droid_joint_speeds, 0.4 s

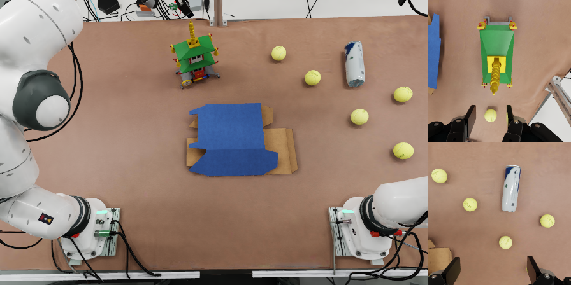R joints -3 1 0 -87 -1 88 -3, 557 -561 478, -1 -2 -100, -1 -100 2, 88. L joints -23 29 -8 -69 -10 113 -136, 659 117 379, 12 -33 -94, 94 34 0, 44. Camera -81 21 1039, 35 1 -94, 0 -100 -1

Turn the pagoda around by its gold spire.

[0.00, 0.00, 0.00, 0.00, 0.00, 0.00, 0.00, 0.00, 0.00, 0.03, -0.01, -0.29, 0.00, 0.30, 0.07, 0.50]
